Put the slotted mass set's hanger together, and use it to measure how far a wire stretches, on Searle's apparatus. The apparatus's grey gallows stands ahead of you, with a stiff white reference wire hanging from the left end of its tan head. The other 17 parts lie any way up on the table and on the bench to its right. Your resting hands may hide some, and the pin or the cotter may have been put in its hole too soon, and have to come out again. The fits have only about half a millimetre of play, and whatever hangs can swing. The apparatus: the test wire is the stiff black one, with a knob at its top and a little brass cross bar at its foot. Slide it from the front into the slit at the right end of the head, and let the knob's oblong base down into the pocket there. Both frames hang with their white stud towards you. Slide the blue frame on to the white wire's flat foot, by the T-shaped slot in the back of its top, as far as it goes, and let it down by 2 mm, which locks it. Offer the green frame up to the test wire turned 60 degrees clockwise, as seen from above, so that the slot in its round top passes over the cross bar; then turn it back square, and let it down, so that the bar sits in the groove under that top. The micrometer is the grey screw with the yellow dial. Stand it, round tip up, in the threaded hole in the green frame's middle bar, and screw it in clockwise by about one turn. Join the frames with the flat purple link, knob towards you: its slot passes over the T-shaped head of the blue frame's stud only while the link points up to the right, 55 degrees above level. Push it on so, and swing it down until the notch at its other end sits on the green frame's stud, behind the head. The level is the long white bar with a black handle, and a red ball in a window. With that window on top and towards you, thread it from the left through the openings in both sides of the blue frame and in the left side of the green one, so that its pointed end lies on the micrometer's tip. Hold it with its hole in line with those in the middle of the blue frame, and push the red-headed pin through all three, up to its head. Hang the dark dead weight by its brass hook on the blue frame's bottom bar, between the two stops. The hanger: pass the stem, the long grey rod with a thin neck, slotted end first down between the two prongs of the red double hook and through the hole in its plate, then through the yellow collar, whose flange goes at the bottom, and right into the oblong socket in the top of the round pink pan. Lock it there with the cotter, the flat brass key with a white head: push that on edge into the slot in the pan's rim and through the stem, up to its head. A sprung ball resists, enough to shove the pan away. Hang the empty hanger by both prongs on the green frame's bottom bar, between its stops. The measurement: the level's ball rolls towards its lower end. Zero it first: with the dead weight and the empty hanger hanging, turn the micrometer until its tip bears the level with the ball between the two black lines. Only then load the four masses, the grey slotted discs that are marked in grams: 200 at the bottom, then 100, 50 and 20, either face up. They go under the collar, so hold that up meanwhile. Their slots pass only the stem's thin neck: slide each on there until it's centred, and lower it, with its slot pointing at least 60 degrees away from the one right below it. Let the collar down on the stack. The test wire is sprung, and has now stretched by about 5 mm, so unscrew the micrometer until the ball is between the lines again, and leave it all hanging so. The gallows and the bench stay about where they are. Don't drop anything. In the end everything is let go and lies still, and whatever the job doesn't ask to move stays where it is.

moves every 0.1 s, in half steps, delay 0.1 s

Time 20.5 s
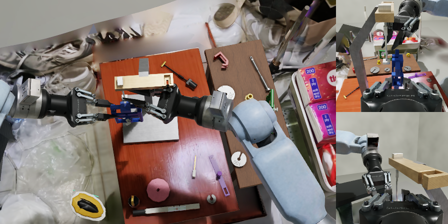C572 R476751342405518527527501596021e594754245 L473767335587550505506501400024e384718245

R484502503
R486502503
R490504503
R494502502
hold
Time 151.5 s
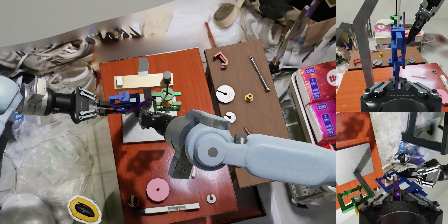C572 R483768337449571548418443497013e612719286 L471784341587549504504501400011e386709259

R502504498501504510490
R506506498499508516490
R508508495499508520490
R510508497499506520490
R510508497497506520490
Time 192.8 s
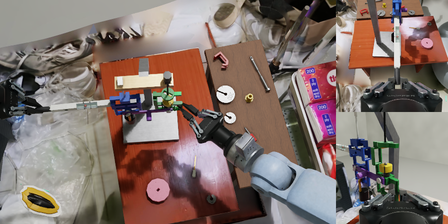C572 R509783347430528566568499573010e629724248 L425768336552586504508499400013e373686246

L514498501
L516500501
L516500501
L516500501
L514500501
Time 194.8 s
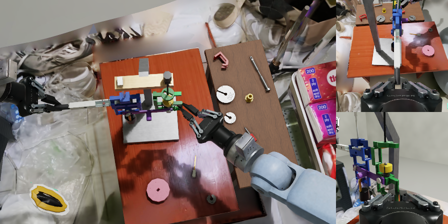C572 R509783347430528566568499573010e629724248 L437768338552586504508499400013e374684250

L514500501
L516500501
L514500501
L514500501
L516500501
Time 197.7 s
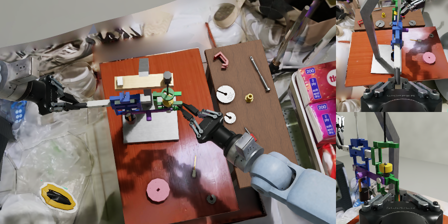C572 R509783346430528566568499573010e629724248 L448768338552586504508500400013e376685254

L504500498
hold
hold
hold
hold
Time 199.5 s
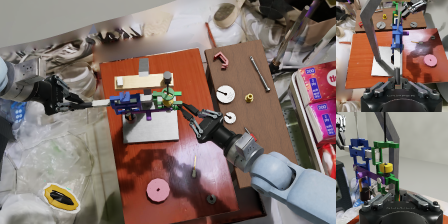C572 R509783346430528566568499573010e629724248 L451768339551586505509500400013e376685255

L516498501
L516498503
L516500503
L518500503
L516498501
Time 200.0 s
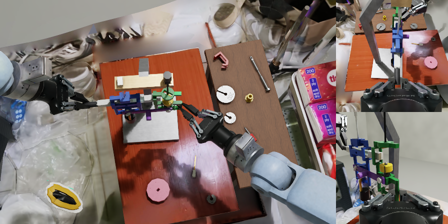C572 R509783346430528566568499573010e629724248 L454768339551586505509500400013e377685256

L516498501
L516500501
L516498501
L516498501
L518500503
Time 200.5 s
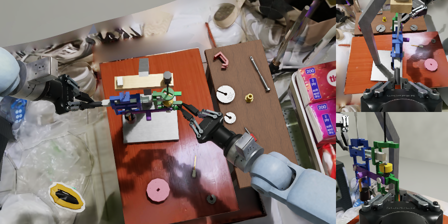C572 R509783346430528566568499573010e629724248 L457767339551586505509500400013e378686257

L516500503
L516498501
L516498501
L516498501
L510500501
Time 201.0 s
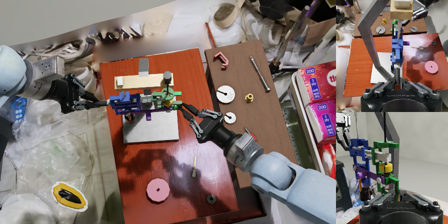C572 R509783346430528566568499573010e629724248 L461767340552586505509500400013e379686259

L506500502
hold
hold
hold
hold
hold
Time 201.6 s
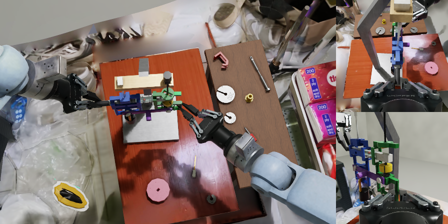C572 R509783346430528566568499573010e629724248 L461767340552586505509500400013e379686259

hold
L500502500
L502504500
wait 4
R500500500500500500514
R500500500500500500514
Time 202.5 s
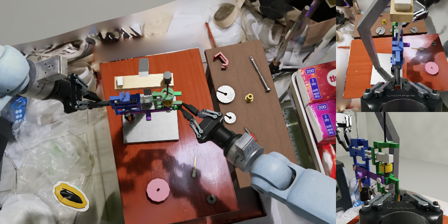C572 R509783346430528566568499573012e629724248 L462768340552585505509500400013e379686259

R500500500500500500510
hold
hold
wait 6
R513496487
R526490474
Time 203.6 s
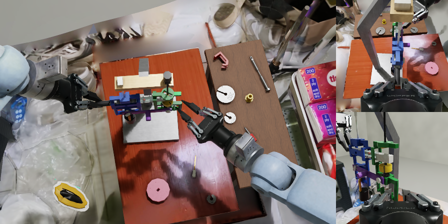C572 R510783346430528566568499573023e630723248 L462768340552585505509500400013e379686259

R541486461
R547482454498502500500
R539486463
R530494476487508493500
R531498486477514488500
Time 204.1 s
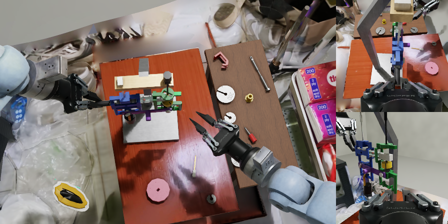C572 R520781337432531566570500572023e637712244 L462768340552585505509500400013e379686259

R531498488473516486505
R534506494471516486505
R544516501473514486500
R555522510475514484500
R539516509485510489500e502494496
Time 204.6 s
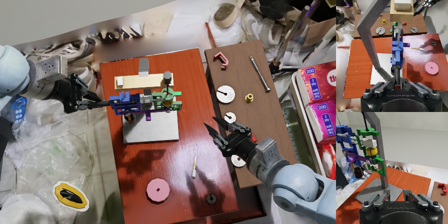C572 R531786335447557563580508560027e640704244 L462768340552585505509500400013e379686259

R537514507489508487500e502498496
R554532498480510479500
R542520503485506485500
R542518505487504485500
R556534500482506477500
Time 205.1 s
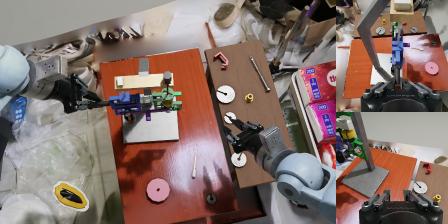C572 R542792335461572557585504553027e641702245 L462768340552585505509500400013e379686259

R549524506489506481500
R540526503489504487500
R550542494485502485500
R556548496485502483500
R551554490485502485500
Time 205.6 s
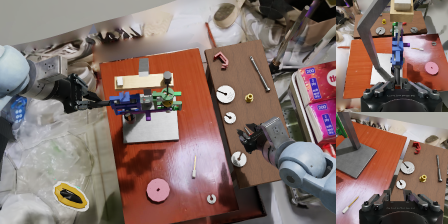C572 R555801334475584547586497550027e640703247 L462768340552585505509500400013e379686259

R547556488485500487500
R547560486485498489500e497498520
R532538494491500493500e500490522
R530540498493500492500
R526544500494498494500
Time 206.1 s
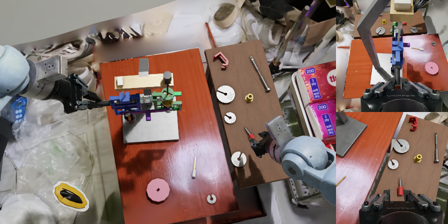C572 R565813331483591537586495551027e639704250 L462768340552586505509500400013e379686259

R528550496492500495500
R524540498494500494500
R516530499494500496500e495496520
R508524503e496494524
R505518510
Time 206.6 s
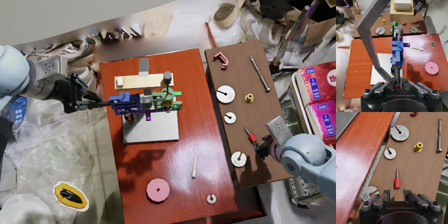C572 R569823330486594532585495552027e638706253 L462768340552586505509500400013e379686259

R501516508
R498516506
R498516506
R498516504e495494520
R500514506e496490524
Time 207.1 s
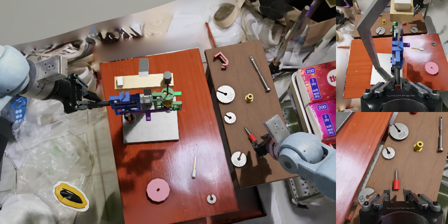C572 R569827331486594532585495552027e636708255 L462768340552586505509500400013e379686259

R505506508
R504502504
hold
hold
R498514506
R499524510502500500500
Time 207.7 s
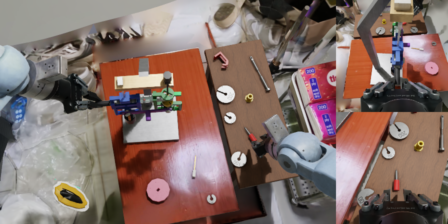C572 R569828332487594532585494552027e636707258 L462768340552586505509500400013e379686259

R499526508504502500500
R502516502
R500514500e497496516
R500514506e495494520
R501514508
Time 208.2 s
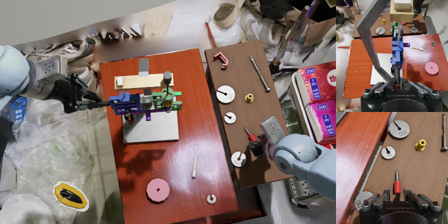C572 R568833334487593534586494551027e634709260 L462768340552586505509500400013e379686259

R500514506
R500514504
R500512504
R500508504e497496512
Re499492510
